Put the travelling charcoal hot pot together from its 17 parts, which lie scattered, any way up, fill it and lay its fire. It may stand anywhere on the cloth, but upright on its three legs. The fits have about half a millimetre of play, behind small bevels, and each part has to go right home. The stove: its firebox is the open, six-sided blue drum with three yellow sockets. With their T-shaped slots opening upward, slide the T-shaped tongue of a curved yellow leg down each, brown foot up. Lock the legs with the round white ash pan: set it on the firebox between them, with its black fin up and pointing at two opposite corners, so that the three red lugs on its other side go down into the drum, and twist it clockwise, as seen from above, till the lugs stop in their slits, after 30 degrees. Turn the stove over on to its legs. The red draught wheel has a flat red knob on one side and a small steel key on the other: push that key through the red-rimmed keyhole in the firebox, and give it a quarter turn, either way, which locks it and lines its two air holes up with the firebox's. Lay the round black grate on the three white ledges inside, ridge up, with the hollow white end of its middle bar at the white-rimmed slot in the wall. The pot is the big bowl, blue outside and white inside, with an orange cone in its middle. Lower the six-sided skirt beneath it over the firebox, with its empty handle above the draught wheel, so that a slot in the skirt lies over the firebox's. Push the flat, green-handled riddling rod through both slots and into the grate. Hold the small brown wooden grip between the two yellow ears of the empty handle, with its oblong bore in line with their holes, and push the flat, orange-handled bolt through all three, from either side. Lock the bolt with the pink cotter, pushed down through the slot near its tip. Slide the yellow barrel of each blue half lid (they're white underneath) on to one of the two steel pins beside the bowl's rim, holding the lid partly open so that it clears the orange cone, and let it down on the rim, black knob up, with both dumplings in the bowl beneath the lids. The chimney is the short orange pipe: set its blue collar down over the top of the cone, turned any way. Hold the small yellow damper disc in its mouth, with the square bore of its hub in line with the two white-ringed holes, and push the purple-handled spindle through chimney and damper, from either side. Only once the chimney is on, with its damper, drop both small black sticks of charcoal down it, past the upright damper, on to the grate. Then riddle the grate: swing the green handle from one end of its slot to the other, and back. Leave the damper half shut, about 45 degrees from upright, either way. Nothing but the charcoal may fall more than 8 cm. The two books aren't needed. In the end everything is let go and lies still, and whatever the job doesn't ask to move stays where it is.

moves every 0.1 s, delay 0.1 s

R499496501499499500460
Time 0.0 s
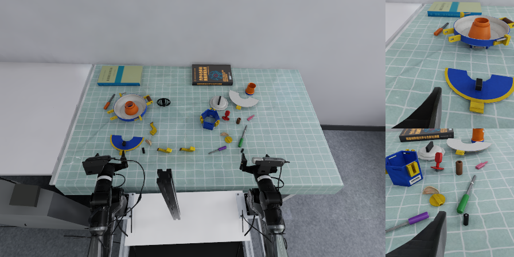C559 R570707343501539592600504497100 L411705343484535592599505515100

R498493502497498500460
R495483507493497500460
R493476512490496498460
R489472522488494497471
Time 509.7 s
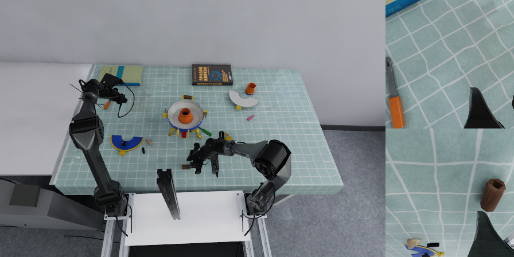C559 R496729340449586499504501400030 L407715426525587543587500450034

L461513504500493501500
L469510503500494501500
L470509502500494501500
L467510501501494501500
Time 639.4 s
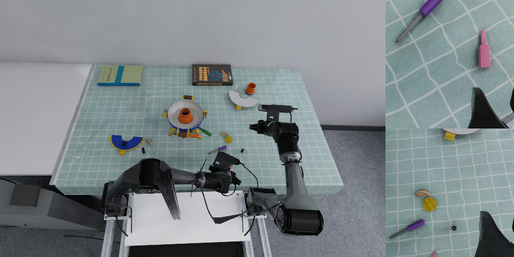C559 R575682365505581558600499493024 L541727329523586545588502452031

R503498502 L503505496
R502498503 L503504498
R503498503 L503504499
R502498502 L503504499
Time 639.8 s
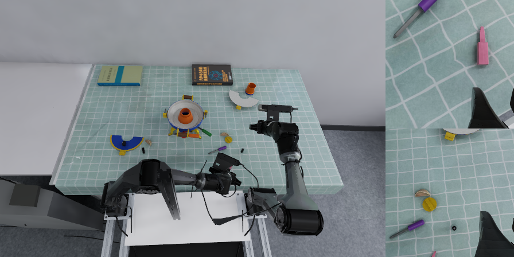C559 R575682365505581558600499493024 L541727328523586545588501453031

R502498502 L503504499
R502498503 L503504499
R502498503 L503504499
R502498502 L503503499
R503498502 L503501499
R503498502 L502500499
R502498503 L502499499
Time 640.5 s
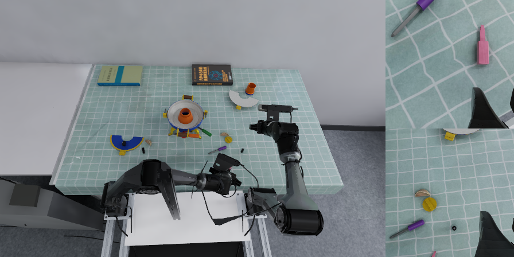C559 R575682365505581558600499493024 L541728328523586545588501453031

R502498503
R502498502
R502498502
R503498502
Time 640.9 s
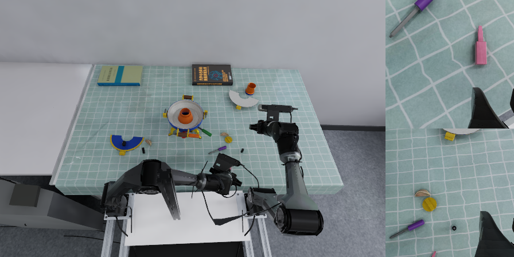C559 R575682365505581558600499493024 L542728327523586545588500453031

R503498503 L501502502
R502498503 L502502505
R502498502 L504505509
R502498502 L506507514
R502498503 L507510518
R503498502 L507512520
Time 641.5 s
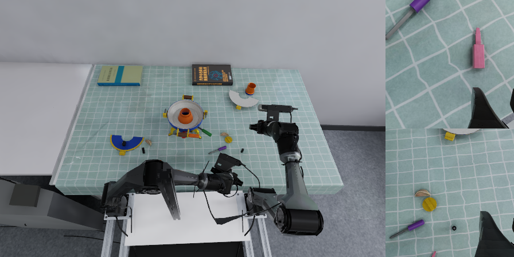C559 R575682365505581558600499493024 L543730329524586545588500453031

R503498502 L504509515
R502498502 L503509513
R502498503 L504509510
R502498503 L503508508
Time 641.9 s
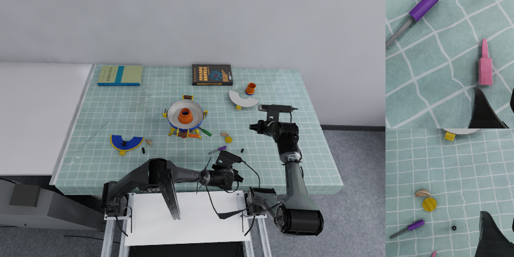C559 R575682365505581558600499493024 L545733333523586545589500454031

R502498502 L502509508
R503498502 L502508508
R503498503 L502507508
R502498502 L501505507
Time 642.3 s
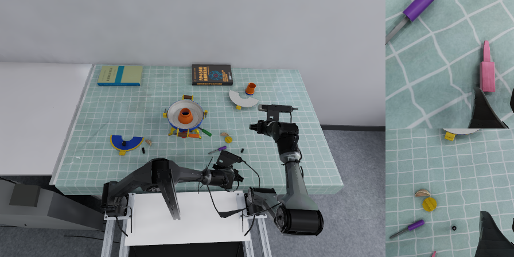C559 R575682365505581558600499493024 L546736335523586545589500454031

R502498502 L501505507
R502498503 L501505508
R502498503 L501504508
R502498502 L500502507
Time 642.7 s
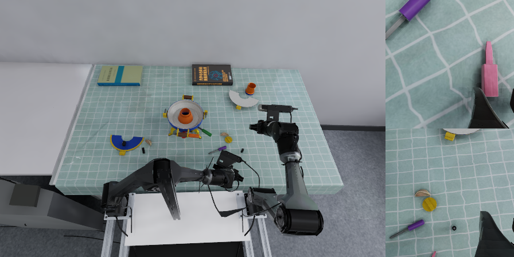C559 R575682365505581558600499493024 L547738335523587544589500454031

R503498502 L500501506
R503498503 L500500506
R502498503 L500499505
R502498502 L499499505
R502498502 L499499505
R502498503 L499499505
R503498503 L499499505
R503498502 L499499505
R502498502 L499499505
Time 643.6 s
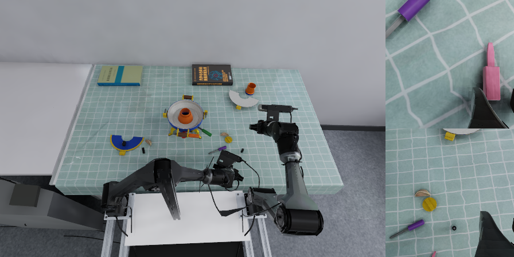C559 R575682365505581558600499493024 L547739336523587544589500454031

R502498503 L499499503
R503498503
R502498502
R502498502
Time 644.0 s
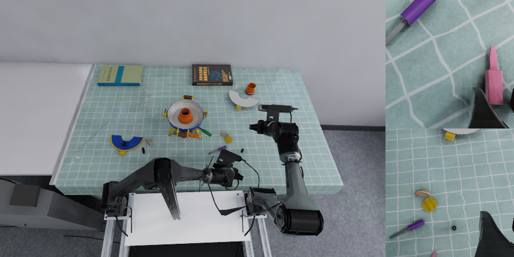C559 R575682365505581558600499493024 L547739337523586545589500454031

R502498503 L500499501500501500470
R502498503 L500500500500500500470
R502498502 L499500500500500500484
R503498502 L499500500500500500488
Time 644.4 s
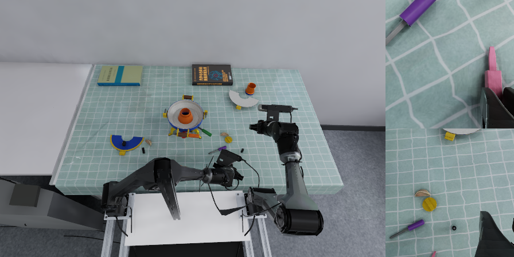C559 R575682365505581558600499493024 L547739337523586544588500453013

R503498503 L499500500500500501488
R502498503 L499500500500500501488
R502498502
R502498502
R502498503
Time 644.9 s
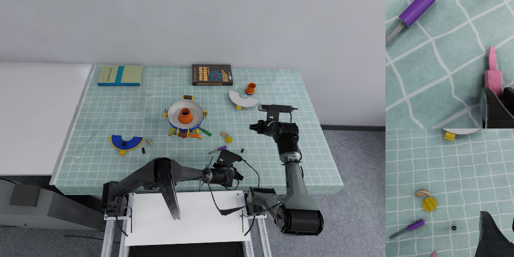C559 R575682365505581558600499493024 L547739337524586544588500453013

R502498503
R503498502
R503498502
R502498503
R502498503
R502498502
R502498502
R503498503
R503498503
R502498502
R502498502 L500497499
R502498503 L500493499
R502498503 L499486498
R503498502 L499479497
R503498502 L499472496
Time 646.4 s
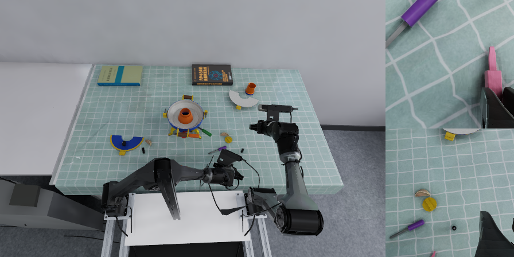C559 R575682365505581558600499493024 L546738337522587544588501453013

R502498503 L500467495
R502498502 L501471494
R502498502 L501477494
R503498503 L501485495
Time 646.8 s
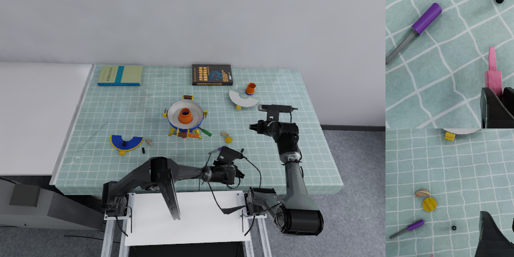C559 R575682365505581558600499493024 L546731337522587545589501454013

R503498503 L501489496
R502498502 L502491497
R502498502 L502491497
R502498502 L502491497
R502498503 L502491497
R503498503 L502491497
R503498502 L502492497
R502498502 L502491497
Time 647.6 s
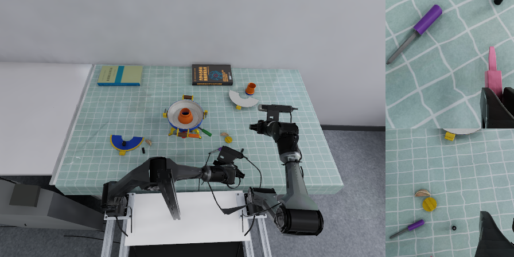C559 R575682365505581558600499493024 L546730336522587544589502453013

R502498503 L502493498
R502498503 L502495498
R502498502 L502495498
R503498502 L502495498
R503498503 L501496498
R502498503 L501496498
R502498502 L501496498
R502498502 L501496498
R502498503 L501496498
R502498503 L501497498
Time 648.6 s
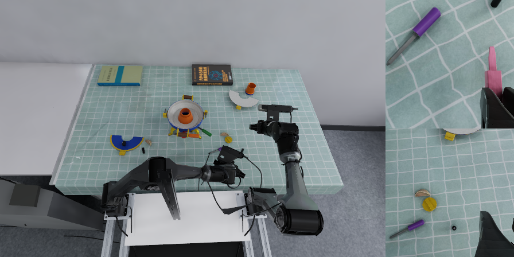C559 R575682365505581558600499493024 L546728336523587544588501453013

R503498502 L501498498
R503498502
R502498503
R502498503
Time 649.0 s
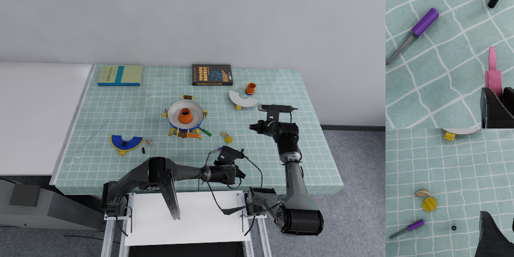C559 R575682365505581558600499493024 L546728336523587544588500453013

R502498502
R502498502 L498495504501502500490
R503498503 L496490507503504501490
R503498503 L491480515506508503490
R502498502 L485473522509511505490
R502498502 L487479520508509505490
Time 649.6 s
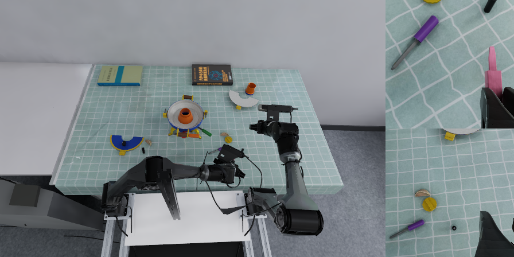C559 R575682365505581558600499493024 L545723336525586545585503448013

R502498503 L486478523509510506490
R502498503 L482476525510511507490
R503498502 L482477523510511508490
R503498502 L481473524511511508490
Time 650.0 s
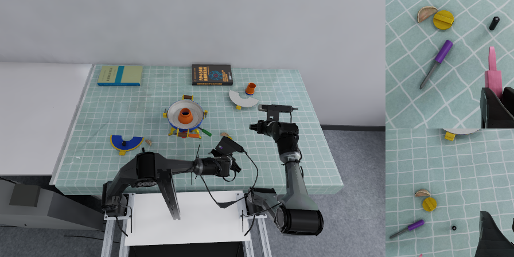C559 R575682365505581558600499493024 L541715343526583549578512439013

R502498503 L479471525512512509490
R502498503 L480475522511511508490
R502498503 L478475522511511509490
R502498502 L475474523512511510490
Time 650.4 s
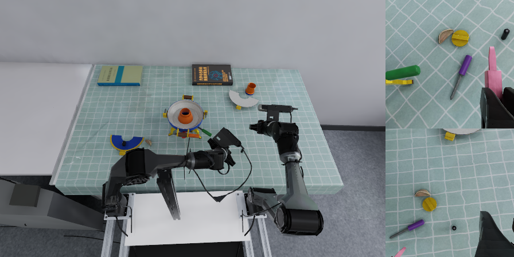C559 R575682365505581558600499493024 L536705349527579555568524431013

R503498502 L478477521510510509490
R503498503 L476476521511510510490
R502498503 L474475521512511510490
R502498502 L476479518511509510490
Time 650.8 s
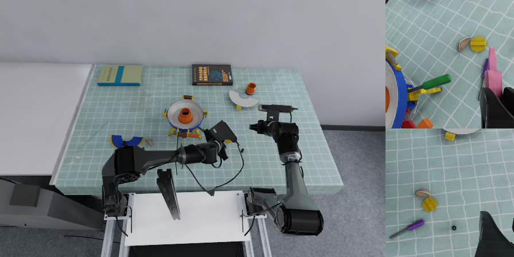C559 R575682365505581558600499493024 L529696354528576559556537426013

R502498502 L475477519511509510490
R502498503 L473476519512510511490
R502498503 L475480517511508510490
R503498502 L473478516511508511490
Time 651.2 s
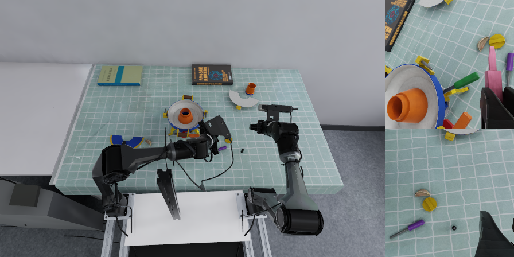C559 R575682365505581558600499493024 L522687359528571564543551425013

R503498502 L470477517512509512490
R502498503 L475481514510508511490
R502498503 L474478512511508511490
R502498502 L472475511513509512490
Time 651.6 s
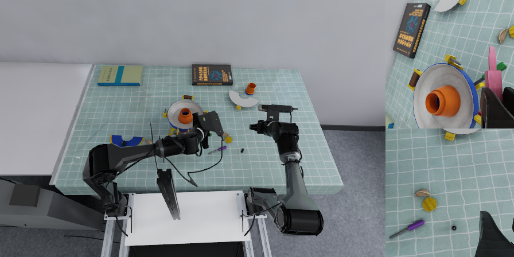C559 R575682365505581558600499493024 L514679363528567569530563428013

R502498502 L476479509511507511490
R503498503 L475477507512508511490
R502498503 L473474505512509511490
R502498502 L477479504511507510490
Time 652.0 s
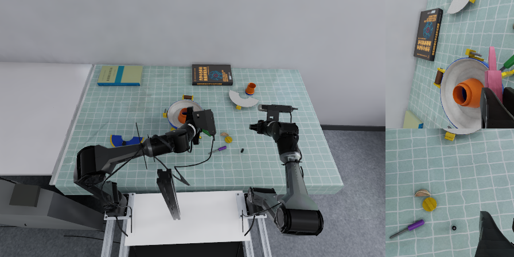C559 R575682365505581558600499493024 L506671364529561574516573434013

R502498502 L475476504512507510490
R502498503 L472475504513507512490
R502498503 L476480504511506511490
R503498502 L474478503512506511490
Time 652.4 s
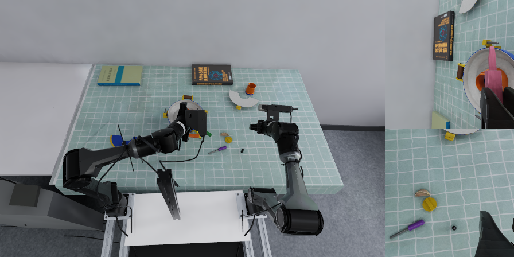C559 R575682365505581558600499493024 L499662364531554578502582443013

R503498502 L471477502513507513490
R502498503 L474482502511505511490
R502498503 L473482502512505511490
R502498502 L474483502512504511490
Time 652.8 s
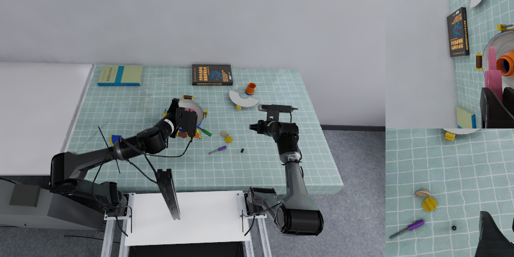C559 R575682365505581558600499493024 L491654364532547582489588454013

R503498503 L475484502511504512490
R503498503 L483489502508503508490
R502498502 L485492502507502507490
R502498502 L486494502506501507490
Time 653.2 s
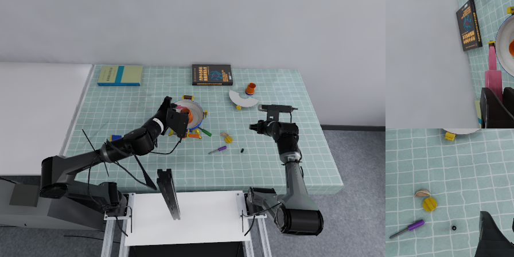C559 R575682365505581558600499493024 L484648363532542585479591464013

R502498503 L487494502506501507490
R502498503 L488495502506501506490
R503498503 L489496502505501505490
R503498502 L491496502505500505490
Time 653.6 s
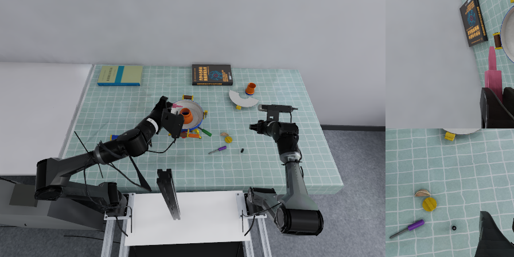C559 R575682365505581558600499493024 L480646363532539586473591469013

R502498502 L492496502504500505490
R502498503 L492497503504500505490
R502498503 L492498502504500504490
R502498503 L495499503503500503490
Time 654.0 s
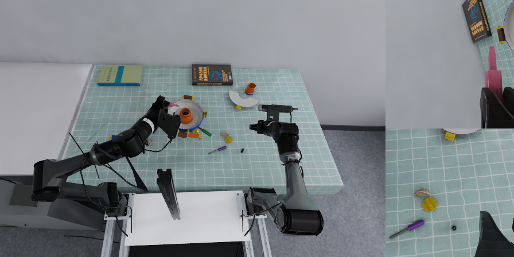C559 R575682365505581558600499493024 L477644363532537587469591473013

R503498502 L497501503502500502490
R503498502 L499501503
R502498502 L500501503
R502498502 L501501503
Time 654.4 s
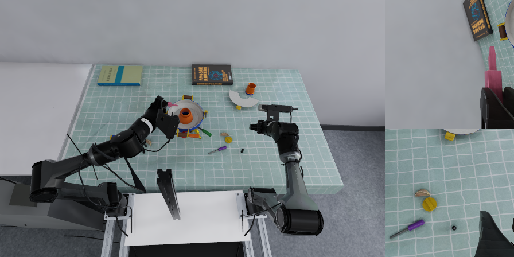C559 R575682365505581558600499493024 L476643363532536588468591474013

R502498502 L501501502
R502498502 L501501502
R502498502 L501501502
R502498502 L500502503
R502498502 L500502503
R502498502 L501501503
R501498502 L502501502
R501498502 L502501502
R501498502 L501501502
R500499502 L501501503
R500499502 L501501503
R500499502 L501501503
L501501502
L501501502
L501501502
L501501503
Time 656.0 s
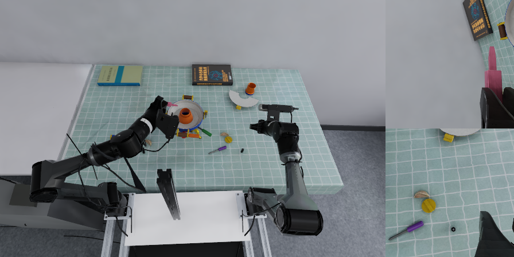C559 R576681365506581559600498492024 L476643363531536588468591474013

L501501503
L488494500506501506490
L476486498511503511490
L476486498511503511490
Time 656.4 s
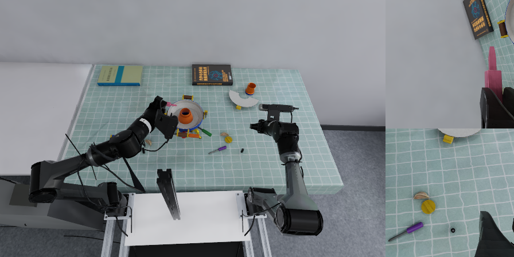C559 R576681365506580559600498492024 L474642362531534589465591477013

L472485497512502513490
L468486496513502515490
L475491498510501512490
L485500499508502514490
